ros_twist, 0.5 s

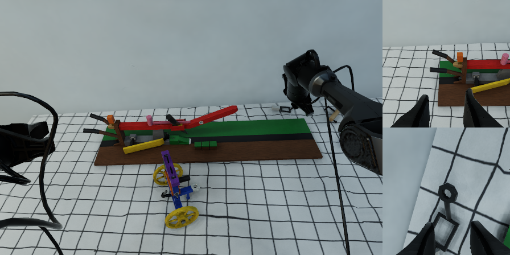R 597 -286 54, 46 -30 -84, -87 -32 -36, 26. L 264 293 293, 89 0 -45, -1 -100 -1, 24. Camera -9 26 550, 72 3 -70, 0 -100 -5

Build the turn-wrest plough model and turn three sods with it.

right_twist: {linear: {x: 0.002, y: 0.000, z: 0.001}, angular: {x: 0.00, y: 0.00, z: 0.00}}
right_gripper: {position: 0.027}
left_twist: {linear: {x: 0.000, y: 0.000, z: 0.000}, angular: {x: 0.00, y: 0.00, z: 0.00}}
left_gripper: {position: 0.023}
